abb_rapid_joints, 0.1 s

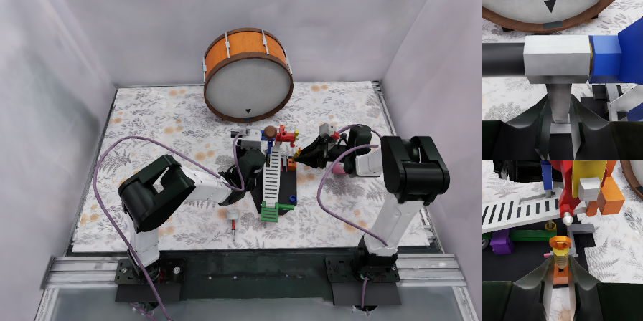R joints -2 111 40 44 -80 -25, 350 -153 76, 19 98 -9, 98 -19 -3, 14. L joints -52 110 51 39 -45 -15, 375 10 89, 96 -9 -25, -9 -100 -1, 18. Camera -126 23 853, 51 2 -86, 0 -100 -2
T_ROB_R: MoveAbsJ [-1.9,111.1,40.2,43.9,-79.7,-24.5], vmax, fine, tool0;
T_ROB_R: g_MoveTo 13.7;
T_ROB_L: MoveAbsJ [-52.4,110.2,50.8,38.7,-45.1,-14.8], vmax, fine, tool0;
T_ROB_L: g_MoveTo 18.5;

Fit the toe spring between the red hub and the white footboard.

T_ROB_R: MoveAbsJ [-1.8,110.7,41.3,40.5,-79.6,-25.1], vmax, fine, tool0;
T_ROB_R: g_MoveTo 0.0;
T_ROB_L: g_MoveTo 0.0;
